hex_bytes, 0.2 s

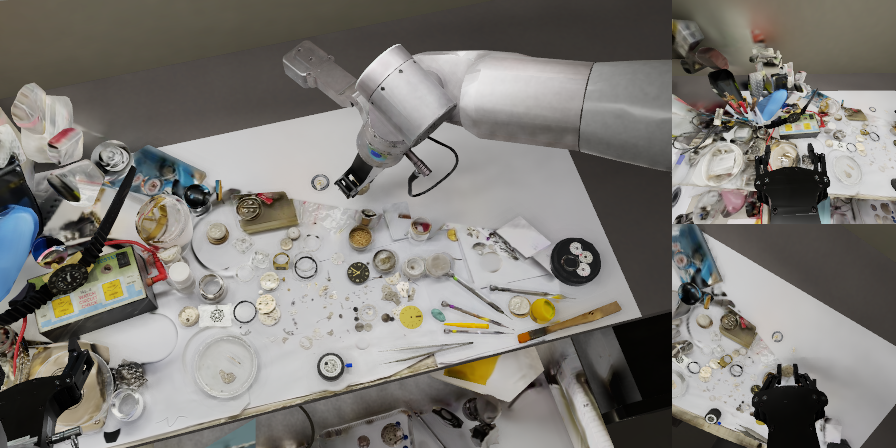R 31 790 407, -15 98 15, 73 0 68, 21. L -303 687 146, -27 58 77, 95 2 32, 70. Camera 847, 0 92 40, 100 0 0

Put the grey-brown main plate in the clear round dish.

8007B57C7800800800FFF800800800800800800000
